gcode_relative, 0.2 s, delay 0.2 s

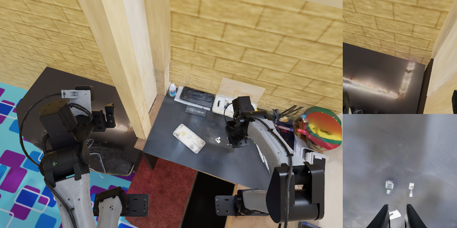R 255 -211 48, 9 1 -100, -98 -18 -9, 17. L 274 271 299, 83 -1 -55, 0 -100 1, 98. Camera -12 33 868, 42 1 -91, 0 -100 -1

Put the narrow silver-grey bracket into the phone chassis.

T1 G91 G1 X-0.2 Y0.0 Z-4.7 A-0.4 B0.6 C-0.2 S16.3
